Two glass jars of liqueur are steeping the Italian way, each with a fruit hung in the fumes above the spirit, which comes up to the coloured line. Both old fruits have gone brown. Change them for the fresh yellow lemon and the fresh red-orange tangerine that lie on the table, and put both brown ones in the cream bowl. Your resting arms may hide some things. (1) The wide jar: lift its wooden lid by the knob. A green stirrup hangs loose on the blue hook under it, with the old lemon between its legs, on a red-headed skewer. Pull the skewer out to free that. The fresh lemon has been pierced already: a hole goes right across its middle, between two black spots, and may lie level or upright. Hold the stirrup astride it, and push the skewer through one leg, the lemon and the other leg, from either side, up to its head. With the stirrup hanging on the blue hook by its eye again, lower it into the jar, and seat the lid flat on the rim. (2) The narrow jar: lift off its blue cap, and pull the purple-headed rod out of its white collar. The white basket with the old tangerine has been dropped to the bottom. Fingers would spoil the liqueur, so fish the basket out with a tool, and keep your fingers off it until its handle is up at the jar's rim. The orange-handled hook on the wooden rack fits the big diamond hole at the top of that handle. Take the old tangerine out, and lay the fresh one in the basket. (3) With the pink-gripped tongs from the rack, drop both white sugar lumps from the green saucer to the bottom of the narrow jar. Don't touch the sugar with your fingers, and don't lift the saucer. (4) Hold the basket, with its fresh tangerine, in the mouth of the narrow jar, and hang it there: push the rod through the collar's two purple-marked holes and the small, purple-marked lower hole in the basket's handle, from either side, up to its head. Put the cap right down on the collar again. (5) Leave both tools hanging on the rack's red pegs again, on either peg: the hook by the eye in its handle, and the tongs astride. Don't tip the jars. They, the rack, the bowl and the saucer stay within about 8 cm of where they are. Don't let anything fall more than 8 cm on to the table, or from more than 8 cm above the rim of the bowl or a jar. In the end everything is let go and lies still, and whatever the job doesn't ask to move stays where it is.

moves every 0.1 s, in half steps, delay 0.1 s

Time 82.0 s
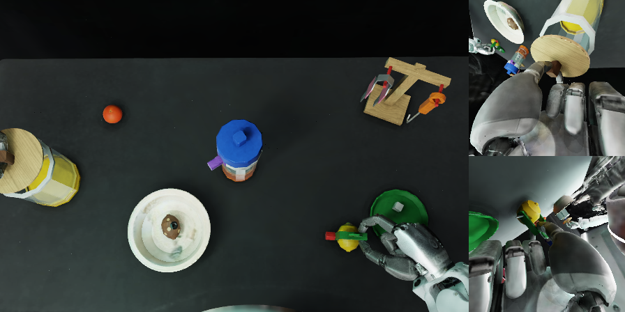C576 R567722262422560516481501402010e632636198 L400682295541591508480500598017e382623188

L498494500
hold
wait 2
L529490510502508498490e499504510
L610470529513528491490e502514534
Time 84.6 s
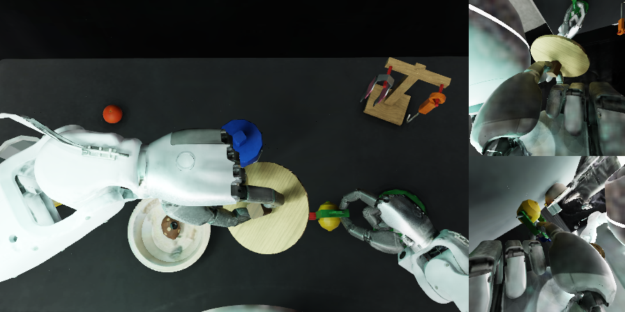C576 R553708275415552508493503400010e631639203 L509637266561577482576450542017e395627228

R392348559514462507493e487508549
R397340540516460503493e485502551
R409348518518460497493e485496553
R424364501519464491493e485490549
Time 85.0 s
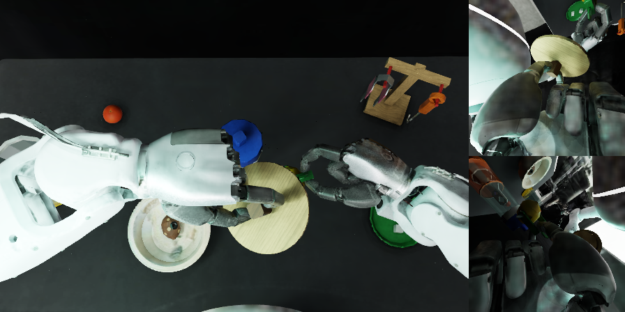C576 R530677286413549488521513403010e628640213 L509637266561577482576450542017e395627228

R442386490517470489493e485486541
R461418488513478491493e490486531
R477452491508488495493e493490520
R490482495502496498493e498496508
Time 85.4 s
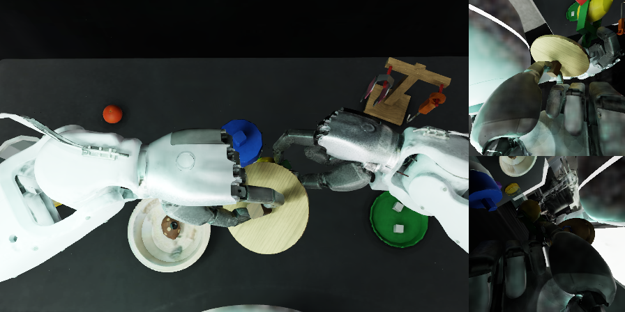C576 R519656284421556477541521411010e626638221 L509637266561577482576450542017e395627228

hold
hold
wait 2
R496498496
R495496492
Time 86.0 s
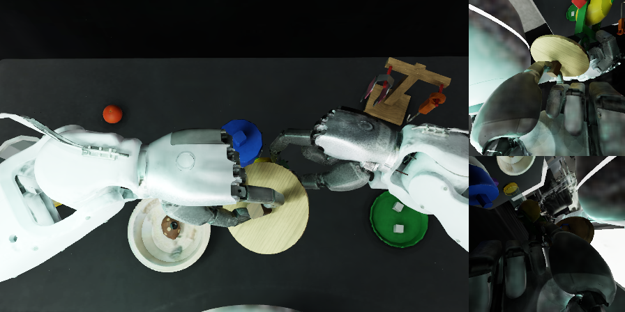C576 R519654284421557476542521412010e625637221 L509637266561577482576450542017e395627228

R495496492
R494496494
R494496494
R496496496
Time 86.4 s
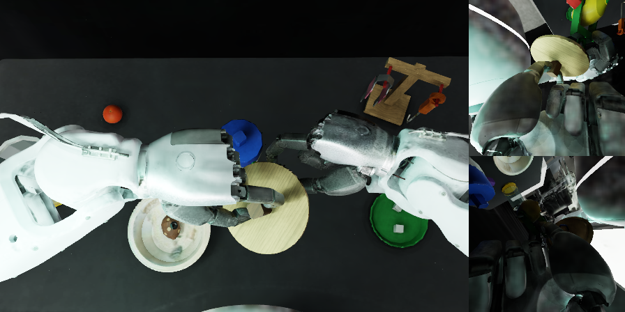C576 R517654282421557476542521412010e626637221 L509637266561577482576450542017e395627228

R498496496
R496496496
R496496496
R496496496
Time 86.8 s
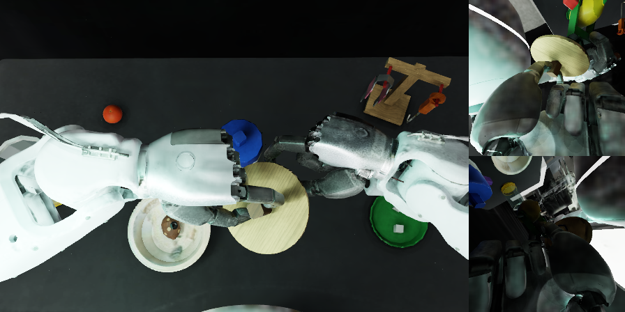C576 R516653281421557476542521412010e626637221 L509637266561577482576450542017e395627228

R496496496
R496496496
R496496496
R496498496
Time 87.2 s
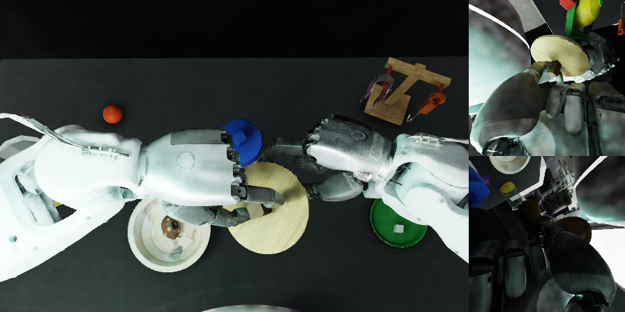C576 R516653280421557476542521412010e626637221 L509637266561577482576450542017e395627228

R496498496
R496496496
R498498496
hold
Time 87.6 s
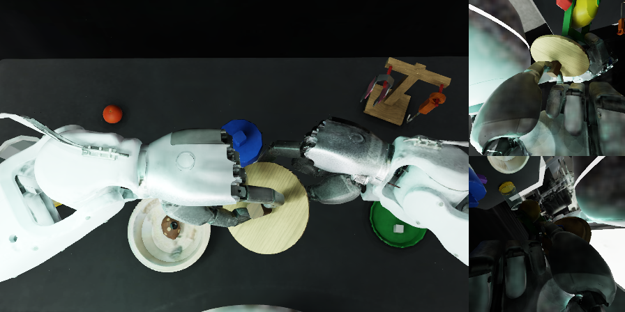C576 R515652279421557476542521412010e626637221 L509637266561577482576450542017e395627228

hold
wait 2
R502500494502504500493
R503500490502508502493
R502500494
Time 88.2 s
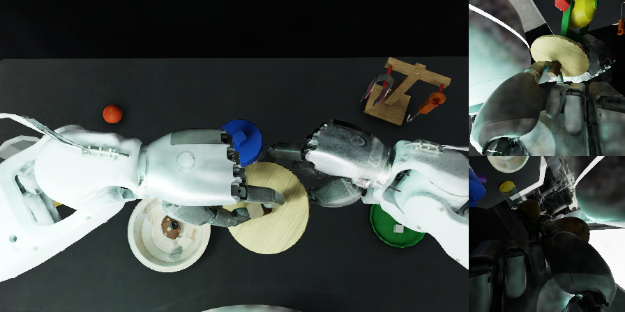C576 R515652278420556478540522411010e626636219 L509637266561577482576450542017e395627228

hold
R502500494
R505500488
R505500488
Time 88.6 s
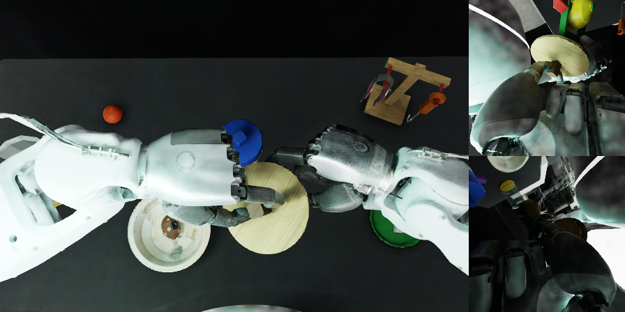C576 R515652277420556479538522410010e627636218 L509637266561577482576450542017e395627228

R505498488
R507500490
R506502492
R502502494
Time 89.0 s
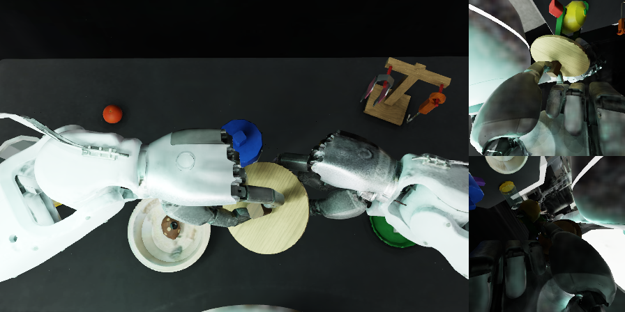C576 R517652275420556479538522410010e628635215 L509637266561577482576450542017e395627228

R502504494498500500493
R504504494
R504504494496502498493
R504504496
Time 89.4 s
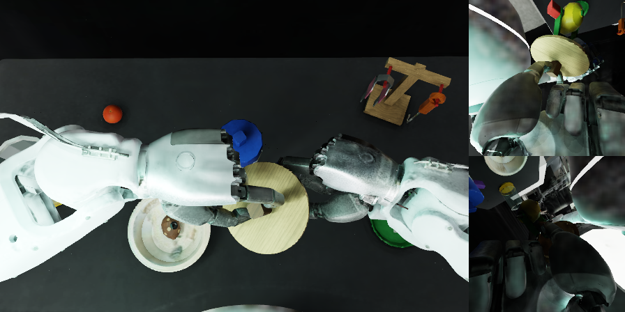C576 R517653273420556479538521410010e629634214 L509637266561577482576450542017e395627228

R504504496496502498493
R504502494494504498493
R504502494492504498493
R504504494492504496493
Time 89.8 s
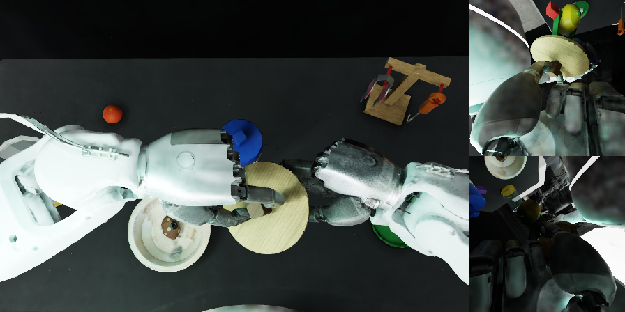C576 R518654272420557479536517408010e629634212 L509637266561577482576450542017e395627228

R504504496492506496493
R504502496490506495493
R504502496490506495493
R504502496490506493493
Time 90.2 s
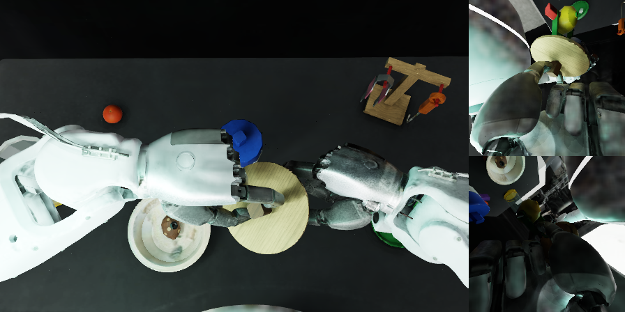C576 R519654272421558478533509406010e630633211 L509637266561577482576450542017e395627228

R502502496488508493493
R500500498492504496493
hold
hold
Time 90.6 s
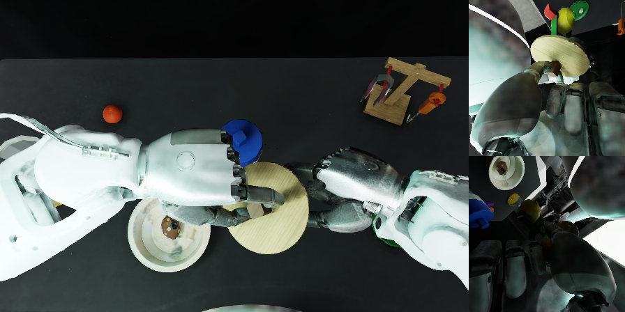C576 R519655271423559478529502404010e630632210 L509637267561577482576450542017e395627228

hold
hold
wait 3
R500500500500500500531
R500500500500500500531
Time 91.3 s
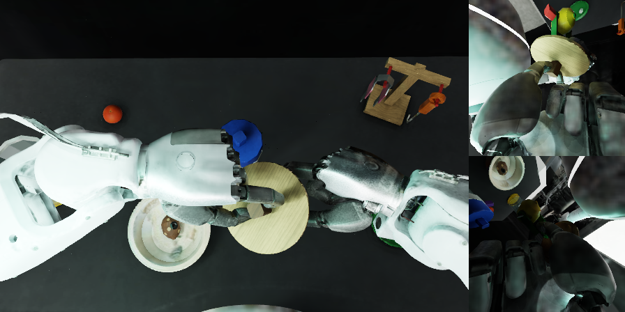C576 R519655271423559477529502404013e630632210 L509637267561577482576450542017e395627228

R500500500500500500521
hold
hold
hold
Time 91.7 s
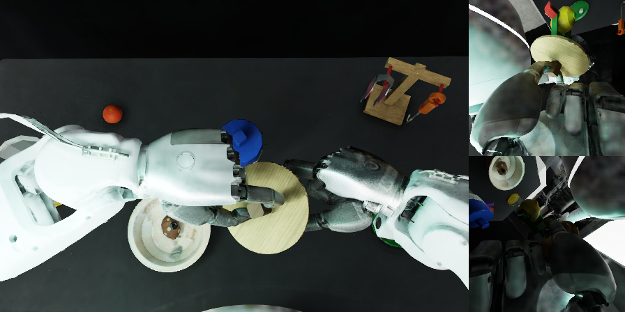C576 R519655271423559477529502404035e630632210 L509637267561577482576450542017e395627228

hold
R512494503
R522488505
R524486507
R524488507
R524488507
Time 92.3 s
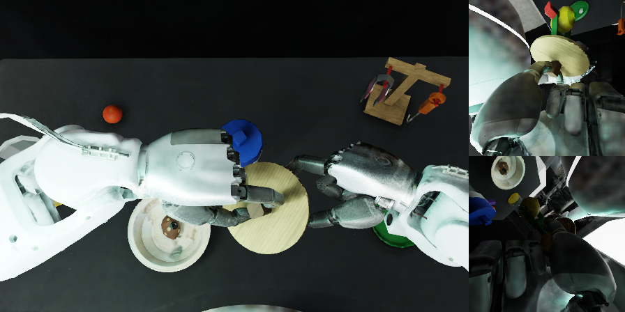C576 R523652272423559477529502404035e631631208 L509637267561577482576450542017e395627228

R518490505
R531478510
R549464517
R557458522
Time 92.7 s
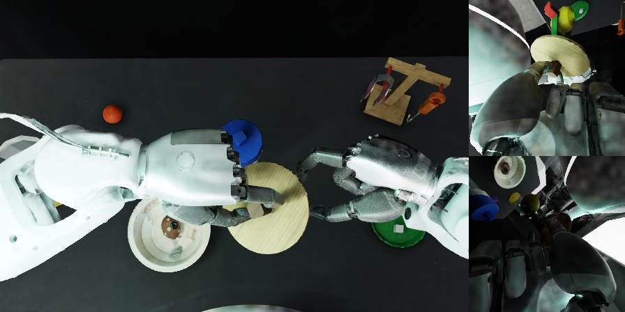C576 R530648274423559477530502404035e632629205 L509637267561577482576450542017e395627228

R557458522
R533476512
R508494502
hold
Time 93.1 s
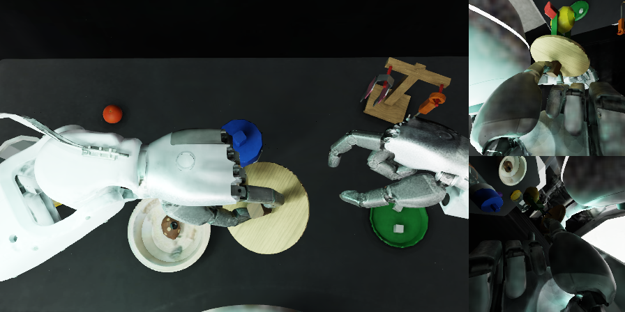C576 R538642278423559478529502404035e632627202 L509637267561577482576450542017e395627228

hold
L483506519498492502490e493498490
L434518566493472510490e478496467
L364534620485446519490e464492440
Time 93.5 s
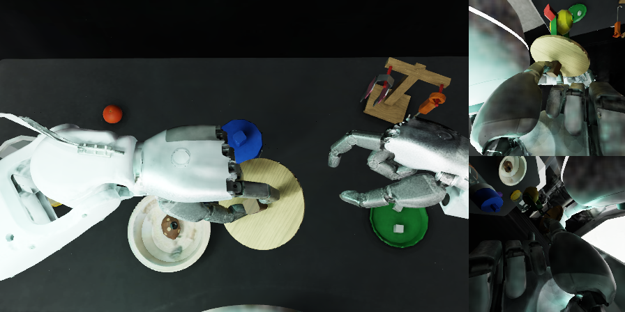C576 R538642278423559478529502404035e632627202 L508637268561578483575451543017e394627227

L293546645477424523490e455490413
L229552633471412522490e454488395
L188554593467406520490e463486383
L179548540465408516490e473486384
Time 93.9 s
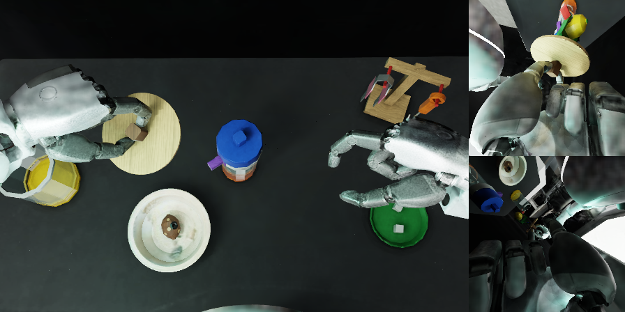C576 R538642278423559478529502404035e632627202 L466646295552585499548471583017e386625210

L208538492469420512490e484488397
L270526466476438506490e493492417
L362514467486462503490e499496450
L449504485496486502490e499498480
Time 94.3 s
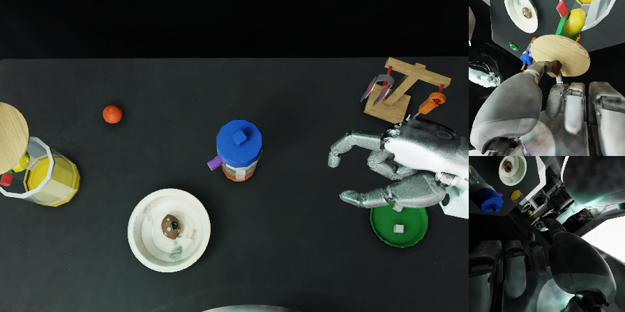C576 R538642278423559478529502404035e632627202 L403655296542590507492496600017e382622189

L490500497
hold
hold
hold
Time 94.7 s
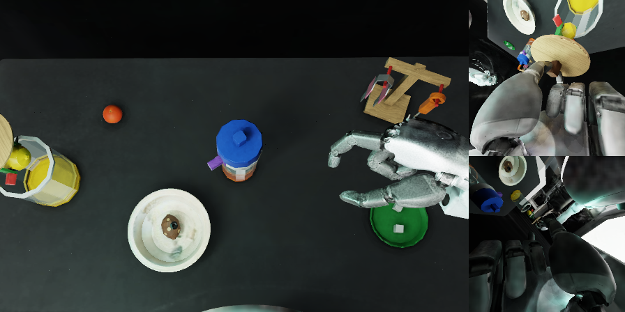C576 R538642278423559478529502404035e632627202 L399655295541591508488497599017e382622187

hold
hold
hold
hold
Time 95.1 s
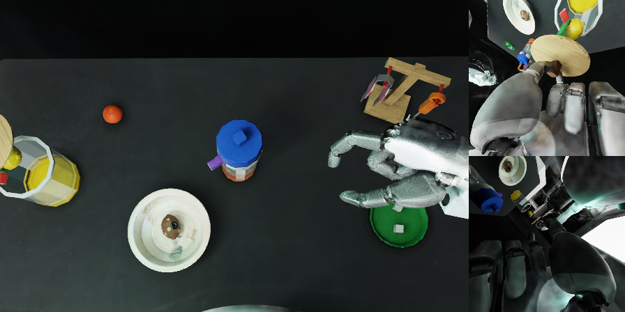C576 R538642278423559478529502404035e632627202 L399655295541591508488497599017e382622187

hold
hold
hold
hold
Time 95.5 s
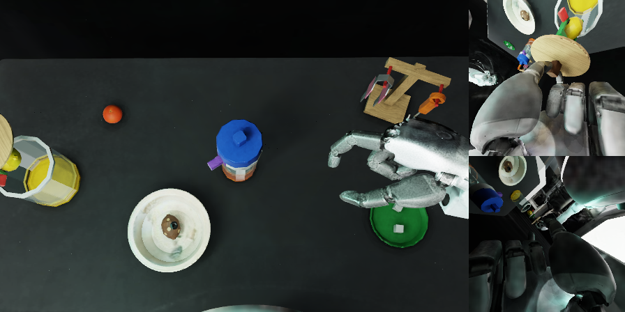C576 R538642278423559478529502404035e632627202 L399655295541591508488497599017e382622187

hold
hold
hold
hold
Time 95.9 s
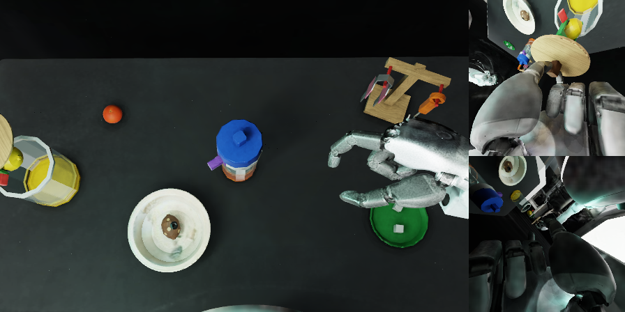C576 R538642278423559478529502404035e632627202 L399655295541591508488497599017e382622187

hold
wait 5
L500506500500498498490
L500512500
L500520498
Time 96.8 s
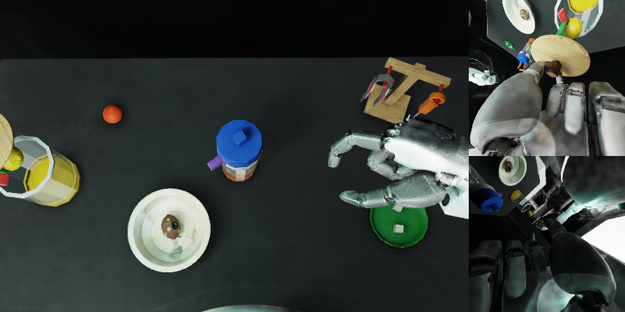C576 R538642278423559478529502404035e632627202 L399656295542590508488497599017e382622186

L500522498498498500490
L500524500
L500526500
L502526500
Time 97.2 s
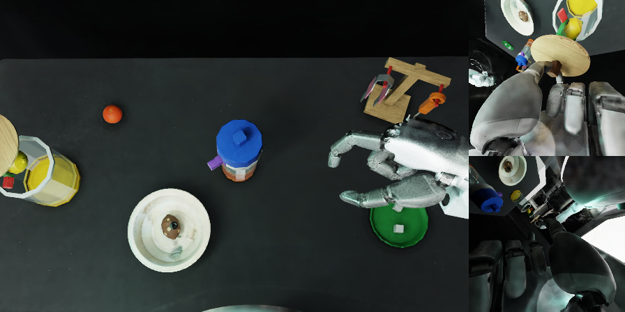C576 R538642278423559478529502404035e632627202 L399661295542590508487497599017e382622186

L502526500
L500528500
L500528500
L500528498
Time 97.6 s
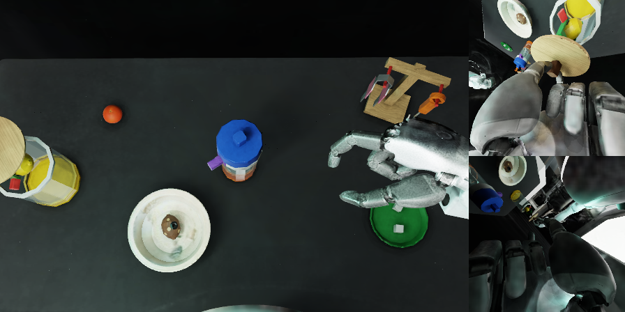C576 R538642278423559478529502404035e632627202 L399666295542590508487497599017e382623186

L500520498
L500522500
L502526500
L502528500
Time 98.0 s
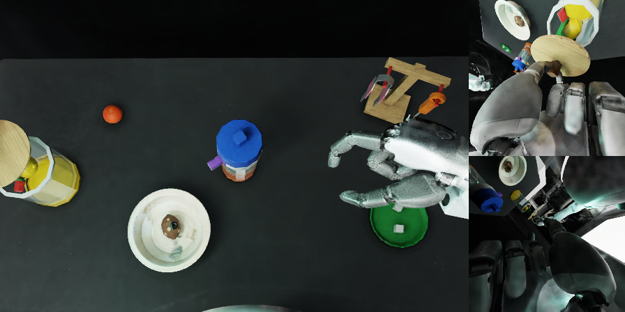C576 R538642278423559477529502404035e632627202 L399671295542590508487497599017e382623187

L500528500
L500522500
L502522498
L502526500
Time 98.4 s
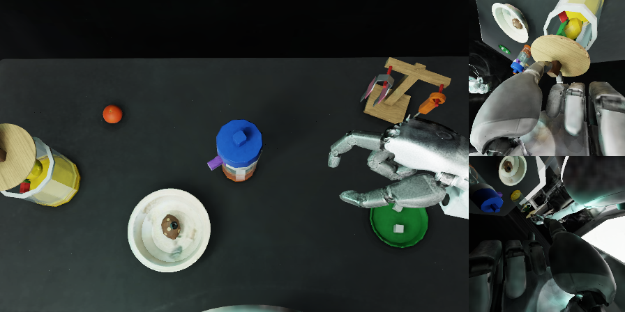C576 R538642278423559477529502404035e632627202 L399676295542590508487497599017e382623188

L500528500
L500526500
L502522498
L502520498
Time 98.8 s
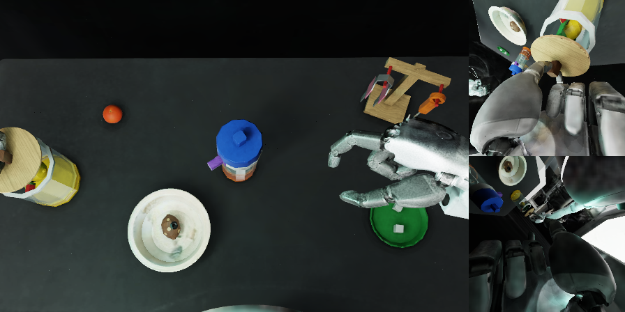C576 R538642278423559477529502404035e632627202 L399681295542590508487497599017e382624189

L500520500
L500518500
L502516500
L502514500
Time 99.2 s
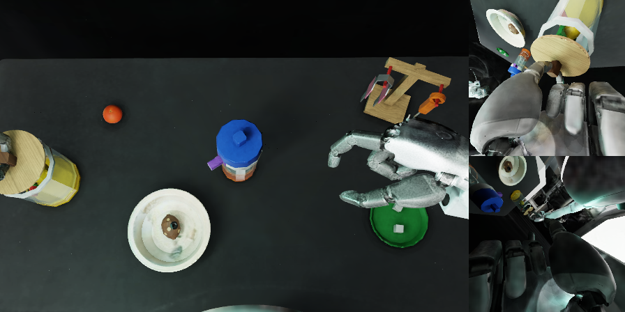C576 R538642278423559477529502404035e632627202 L399685295542591508487497599017e382624190

L500514500
L500512500
L502510498
L502510498
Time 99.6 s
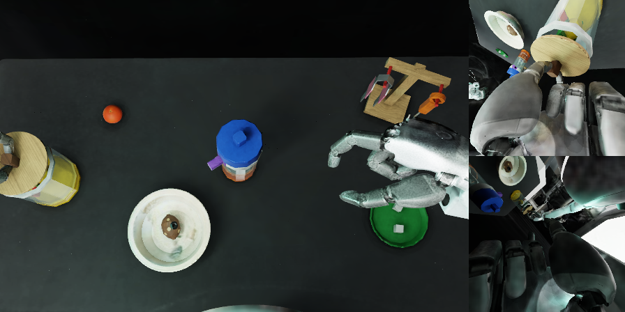C576 R538642278423559477529502404035e632627202 L399688295542591508487497599017e382624191

L500510500
L500508500
L502508500
L502508500
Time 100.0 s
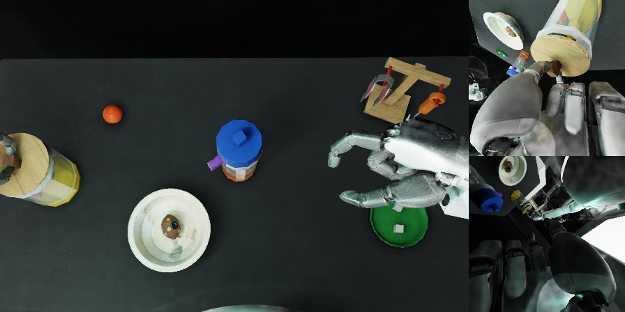C576 R538642278423559477529502404035e632627202 L399690295542591508487497599017e382625191

L502508500
L500508500
L500508500
L502506500
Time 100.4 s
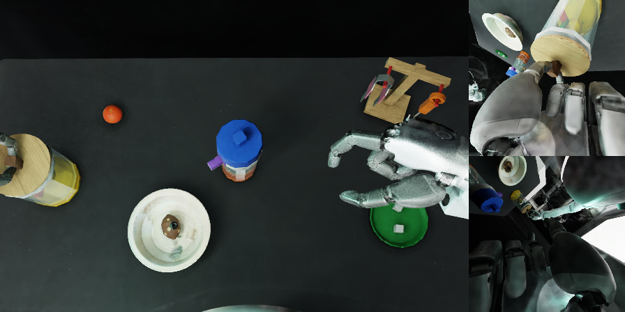C576 R538642278423559477529502404035e632627202 L399691295542591508487497599017e382625192

L502506500
L500506500
L500508498
L502508498
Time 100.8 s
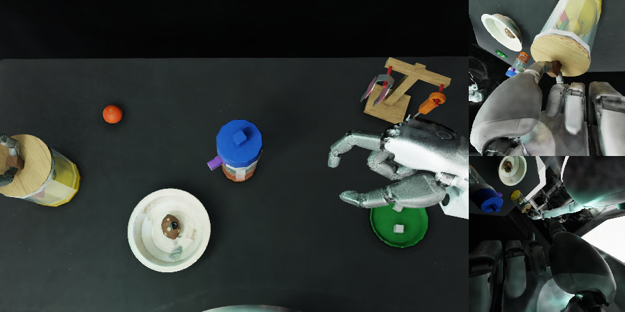C576 R538642278423559477529502404035e632627202 L399692295542591508487497599017e382625192

L502504500
hold
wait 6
R500500500500500500507 L500502498498498500530
R500500500500500500507 L500502498498498500530
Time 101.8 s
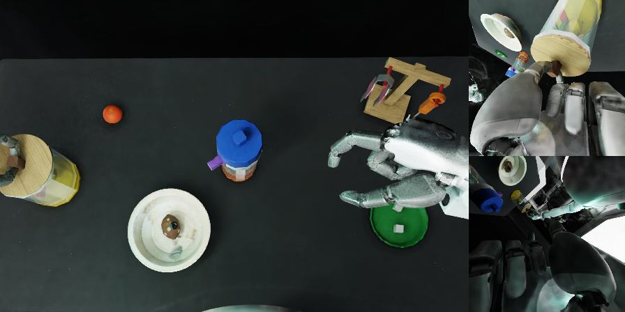C576 R538642278423559477529502404037e632627202 L400693295542590508487497599018e382625193

L500502498500500500522
hold
hold
hold
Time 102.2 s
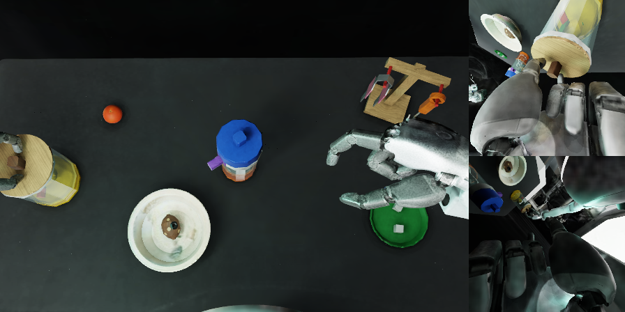C576 R538642278423559477529502404041e632627202 L400693295542590508486498599042e382625192

hold
L500492500
L500486500
L498486502
L498488502
L500488500
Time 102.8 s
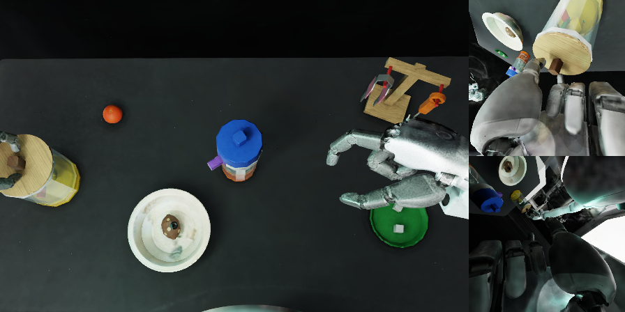C576 R538642278423559477529502404041e632627202 L400691295542590508486498599042e382625192

L500488500
L500492500
L500492500500500500493
L498492500500500500493
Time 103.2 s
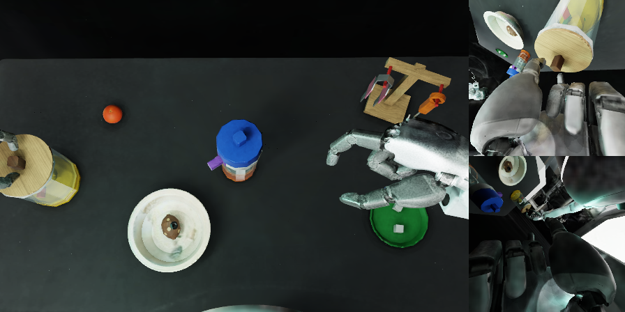C576 R538642278423559477529502404041e632627202 L400689295542590508486498599041e382624191

L500492502
L500492500
L500492500
L500492500
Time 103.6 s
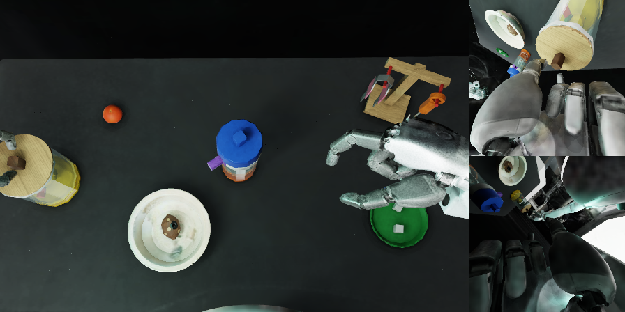C576 R538642278423559477529502404041e632627202 L400687295542590508486498599037e382624190

L500492500
L500492500
L500492502
L498492502
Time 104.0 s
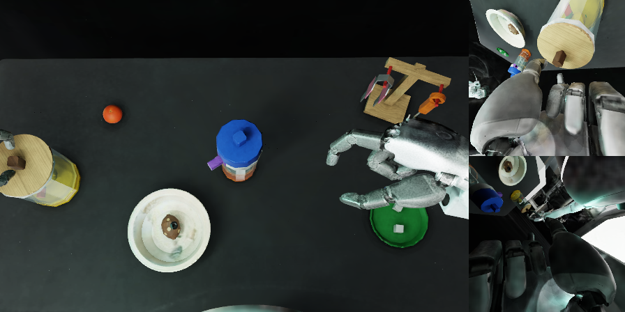C576 R538642278423559477529502404041e632627202 L400686295542590508487498599037e382624190

L498494500
L500496500
hold
hold
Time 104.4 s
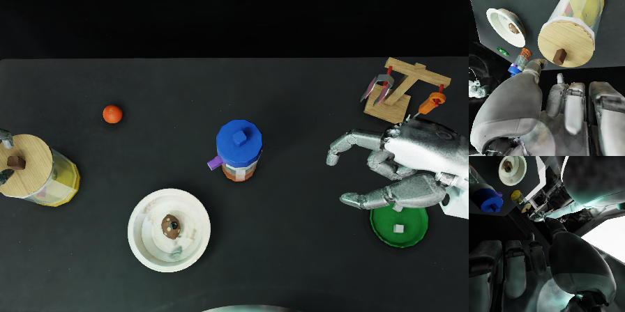C576 R538642278423559477529502404041e632627202 L400685295542590508487498599037e382624190

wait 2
L514498507500500498500e500502506
L552494527501500490500e501504522
L603488549501500482500e503506544
L647482559502500476500e508502563
L675474557496500476500e513492577
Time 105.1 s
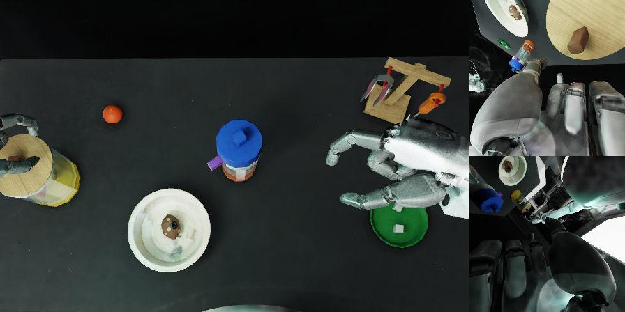C576 R538642278423559477529502404041e632627202 L415683302551586509486499599037e383624197

L684472542487500479500e521480585
L677478519481498485500e527464586
L654488498476496495500e533450580
L624500480472494506500e538438570
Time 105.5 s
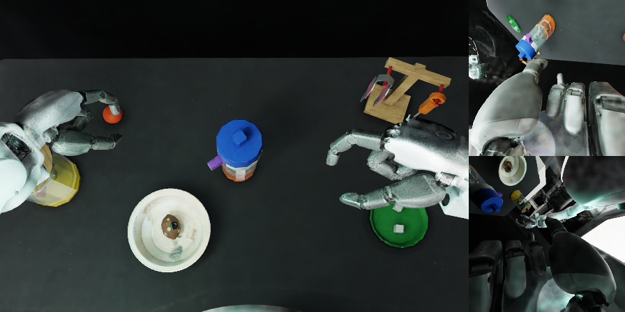C576 R538642278423559477529502404041e632627202 L452679309562579500484512598037e387619213

L586510467471490512500e539434557
L550514463475490516500e536438538
L524514469481490517500e528450526
L509508481489494511500e517470513
